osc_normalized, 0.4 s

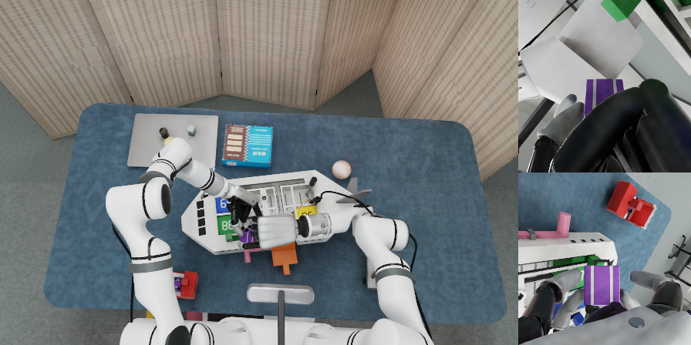R 265 72 225, -6 66 -75, -37 68 63, 52, tips 2 91 131, -7 136 148, -14 80 85, -30 80 74, -46 82 67. L 291 81 227, -92 -31 -26, 40 -67 -62, 36, tips 9 93 127, 27 125 146, 22 86 74, 40 82 70, 57 84 61. Camera -16 50 1337, 40 0 -92, 3 -100 1

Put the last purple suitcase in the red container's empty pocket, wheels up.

[0.004, -0.164, 0.087, -0.080, 0.025, -0.058, -0.19, 0.000, 0.000, 0.000, 0.000, 0.000, 0.000, 0.000, 0.000, 0.000, 0.000, 0.000, 0.000, 0.000, 0.000, 0.000, -0.022, 0.098, -0.019, 0.030, -0.101, 0.076, 1.00, 0.000, 0.000, 0.000, 0.000, 0.000, 0.000, 0.000, 0.000, 0.000, 0.000, 0.000, 0.000, 0.000, 0.000, 0.000]
